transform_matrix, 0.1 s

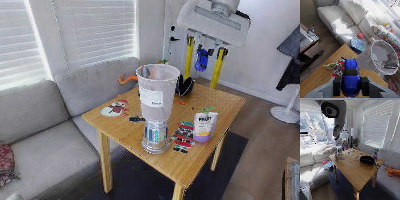R 486 98 304, 4 45 -89, 77 56 32, 29. Camera 332 592 431, 49 -71 -52, -82 -57 1
matrix: -0.642 0.766 0.041 0.486 0.696 0.559 0.452 0.098 0.323 0.318 -0.891 0.304; gripper: 0.029

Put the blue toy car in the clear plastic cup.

matrix: -0.877 0.478 -0.045 0.524 0.456 0.859 0.234 0.166 0.151 0.185 -0.971 0.342; gripper: 0.024
